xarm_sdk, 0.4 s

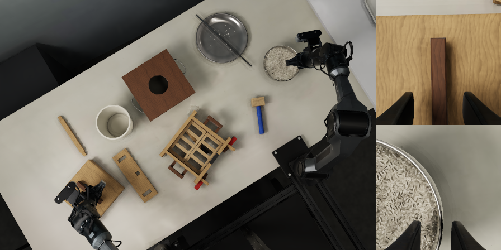R 341 -489 72, 21 2 -98, -33 -94 -9, 24. L 322 404 93, 32 9 -94, 31 -95 1, 39. Camera 247 52 1331, 8 -5 -100, -52 -86 0
right.set_servo_cartesian([341.2, -489.0, 72.5, -174.9, -11.1, -20.3])
right.set_gripper_position(203)
left.set_servo_cartesian([321.6, 403.6, 92.7, 179.4, -19.4, 18.0])
left.set_gripper_position(335)

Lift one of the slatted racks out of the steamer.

right.set_servo_cartesian([352.0, -436.2, 112.4, -175.1, -10.3, -15.1])
right.set_gripper_position(204)
left.set_servo_cartesian([321.6, 403.7, 92.7, 179.4, -19.4, 18.0])
left.set_gripper_position(341)
